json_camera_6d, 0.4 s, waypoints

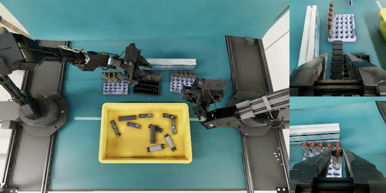R 226 -66 724, 8 -73 68, 100 9 -2, 19. L 25 -113 775, 90 17 40, -7 97 -24, 31. Camera 806, 1 -29 -96
{"right": {"position": [0.226, -0.066, 0.724], "rotation": [0.044, -0.681, -0.731, 0.996, 0.090, -0.024], "gripper": 0.019}, "left": {"position": [0.025, -0.113, 0.775], "rotation": [0.432, -0.185, -0.883, -0.075, 0.968, -0.240], "gripper": 0.031}}

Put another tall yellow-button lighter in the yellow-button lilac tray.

{"right": {"position": [0.229, -0.094, 0.744], "rotation": [0.022, -0.572, -0.820, 0.996, 0.087, -0.034], "gripper": 0.004}, "left": {"position": [0.017, -0.100, 0.767], "rotation": [0.532, -0.159, -0.831, 0.012, 0.983, -0.181], "gripper": 0.032}}
